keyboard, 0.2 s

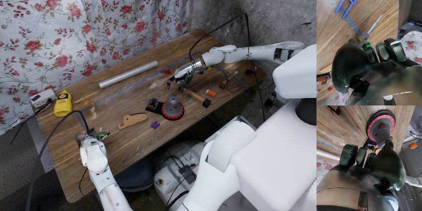R 105 860 737, -28 74 -61, 93 4 -37, 68, tips 35 -119 246, 38 -202 247, 37 -138 147, 59 -137 142, 72 -143 123. L -318 906 411, -7 100 -7, -70 0 71, 13, tips -29 159 228, -29 184 227, -9 153 138, 12 156 132, 27 165 118. Camera 1002, 0 81 59, 100 0 0

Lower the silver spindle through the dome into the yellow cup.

R> a1 r8 w8 i4 e1 j2 z2 L> d40 r22 w28 i5 l6 x13
